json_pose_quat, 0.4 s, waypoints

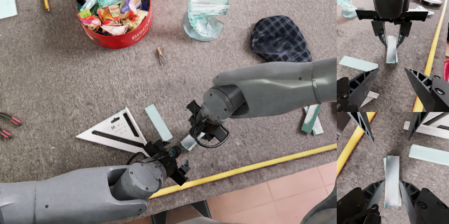R 275 -113 26, -12 23 -97, 89 45 0, 31. L 228 -32 50, 29 -50 -81, -86 -50 0, 64. Camera 148 17 945, 22 -6 -97, -27 -96 0
{"right": {"position": [0.275, -0.113, 0.026], "rotation": [0.112, -0.519, -0.844, -0.070], "gripper": 0.031}, "left": {"position": [0.228, -0.032, 0.050], "rotation": [0.153, 0.826, -0.474, 0.264], "gripper": 0.064}}

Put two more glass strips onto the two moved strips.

{"right": {"position": [0.274, -0.113, 0.025], "gripper": 0.060}, "left": {"position": [0.229, -0.032, 0.049], "rotation": [0.152, 0.826, -0.475, 0.264], "gripper": 0.065}}
